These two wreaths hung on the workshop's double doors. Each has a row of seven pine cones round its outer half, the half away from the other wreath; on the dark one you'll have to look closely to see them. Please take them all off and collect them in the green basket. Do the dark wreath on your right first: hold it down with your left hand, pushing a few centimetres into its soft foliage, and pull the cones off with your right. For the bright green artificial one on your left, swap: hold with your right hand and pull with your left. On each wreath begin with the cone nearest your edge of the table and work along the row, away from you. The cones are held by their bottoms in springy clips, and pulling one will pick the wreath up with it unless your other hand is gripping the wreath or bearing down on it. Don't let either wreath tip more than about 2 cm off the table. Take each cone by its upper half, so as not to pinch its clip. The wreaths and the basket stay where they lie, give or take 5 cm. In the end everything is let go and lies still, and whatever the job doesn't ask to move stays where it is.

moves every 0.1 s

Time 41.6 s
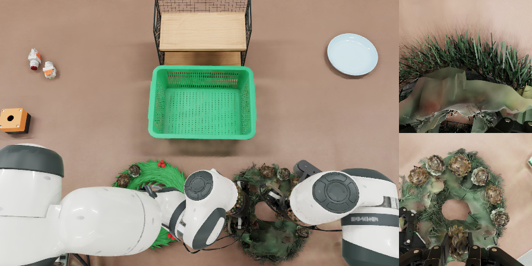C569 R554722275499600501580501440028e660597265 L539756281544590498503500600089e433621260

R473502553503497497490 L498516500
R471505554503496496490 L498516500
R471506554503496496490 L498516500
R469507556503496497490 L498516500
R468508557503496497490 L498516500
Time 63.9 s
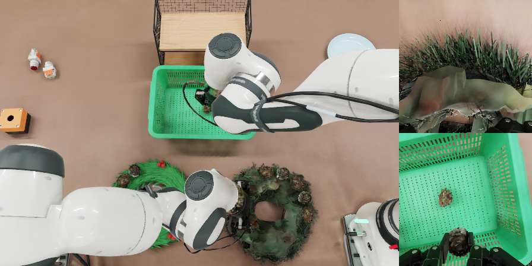C569 R512731354501600504598500480031e597606290 L539756281544590499503500600089e433621260

R481556520499495503490 L496516500
R485553516499496502490 L496516500
R488543513499497502490 L496516500
R490537510 L496516500
R491531509 L496516500
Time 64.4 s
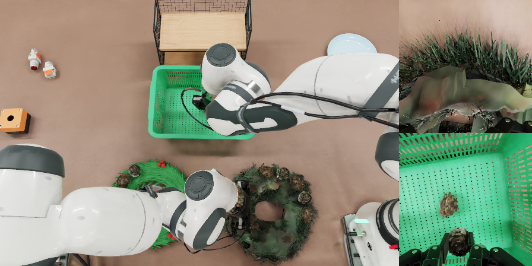C569 R509746357499600503599501485031e589613295 L539756281544590499503500600089e433621260

R492528507 L496516500
R492526507 L496516500
R493525507 L496516500
R493523507 L496516500
R493521507 L496516500
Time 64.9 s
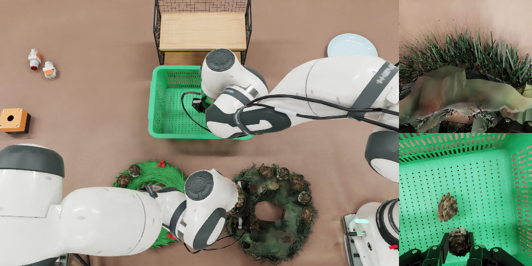C569 R509751358499600503599502485031e587616297 L539756281544590499503500600089e433621260

R496519505499500500521 L496516500
R498517503498500500521 L496516500
R500516502497500499521 L496516500
R499514502498500499516 L496516500
R499513503 L496516500
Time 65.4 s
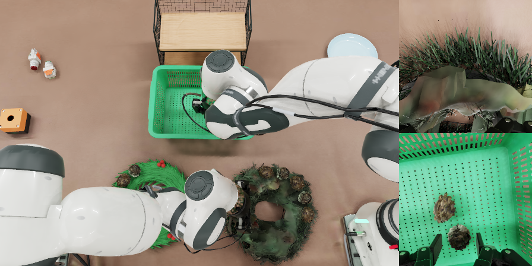C569 R510753357500600502599501485052e586617297 L539756281544590499503500600089e433621260

R498512503 L496516500
R497512503 L496516500
R497512503 L496516500
R498512503 L496516500
R498512503 L496516500
R498512503 L496516500
R498512503 L496516500
R498512503 L496516500
R498511504 L496516500
R498509504 L496516500
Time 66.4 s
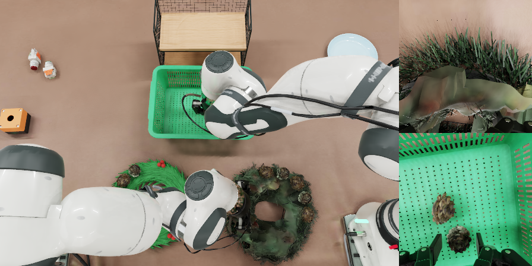C569 R509755357500600501599500485052e586618298 L539756281544590499503500600089e433621260

R498505503 L496516500
R498501502 L496516500
R499498500 L496516500
R500497499 L496516500
R501497499 L496516500
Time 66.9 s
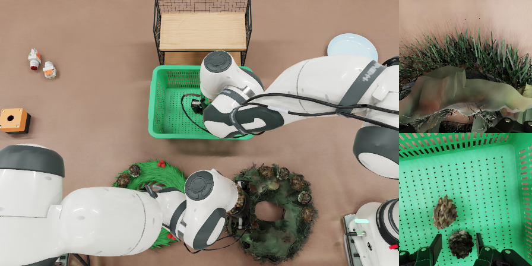C569 R509757358500600501599500485052e585619300 L539756281544590499503500600089e433621260

R501497499 L496516500
R501497499 L496516500
R501497499 L496516500
R501497499 L496516500
R501497499 L496516500
R501497499 L496516500
R501483499 L496516500
R502469499499499500500 L496516500
R504449496498497499500 L496516500
R508434493497496499500 L496516500
R515428485497496498500 L496516500
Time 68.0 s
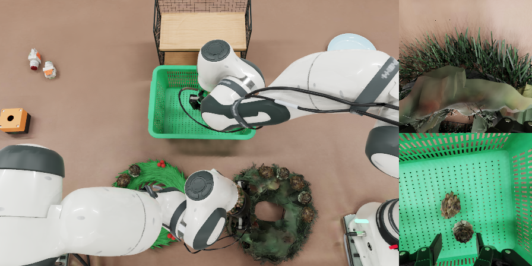C569 R508745357501600498599499487052e589615297 L539756281544590499503500600089e433621260

R522428478497495498500 L496516500
R529443471497495498500 L496516500
R536460466498495498500 L496516500
R538474465499496498500 L496516500
R541487463499496498505 L496516500
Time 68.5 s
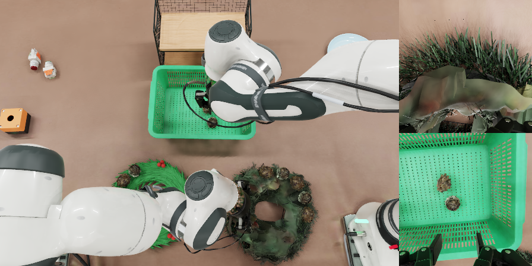C569 R515726348503600492600497493052e601605291 L539756281544590499503500600089e433621260

R542493461499495497505 L496516500
R542497461499495497505 L496516500
R542499460498495498500 L496516500
R542500460498495498500 L496516500
R541500461499496498500 L496516500
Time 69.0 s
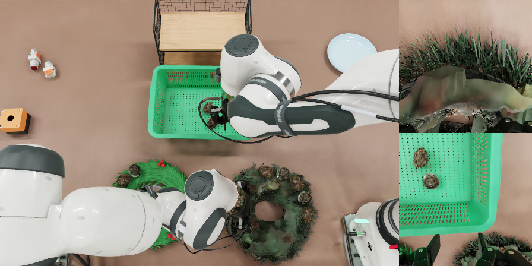C569 R526726335507599488600493498057e610600285 L539756281544590499503500600089e433621260

R541500459498496499505 L496516500
R540499458498496499505 L496516500
R539499459498496499505 L496516500
R538499457498496500500 L496516500
R538500456498496500500 L496516500
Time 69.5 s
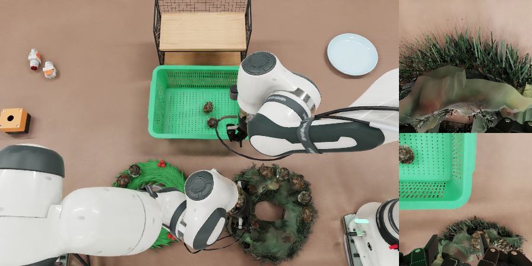C569 R538727323511598484599490504062e619596280 L539756281544590499503500600089e433621260

R537500457497496500500 L496516500
R537500456497496500506 L496516500
R537499455497496500506 L496516500
R535499456496497501506 L496516500
R535499455496497501500 L496516500
